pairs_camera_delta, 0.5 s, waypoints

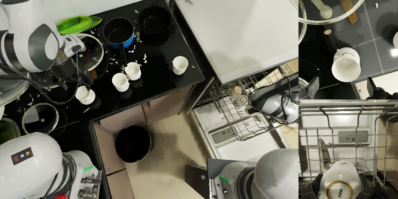R 605 62 962, 4 32 95, -95 32 -7, 72. L -284 -41 673, 3 52 85, 100 1 -3, 89. Camera 718, -4 -33 -94

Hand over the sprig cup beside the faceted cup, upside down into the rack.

R: position x=+2 y=+5 z=+6 rotation rx=-0.2 ry=-0.4 rz=-1.3 grip=-40 | L: position x=+1 y=-1 z=+1 rotation rx=-0.1 ry=+0.2 rz=-0.1
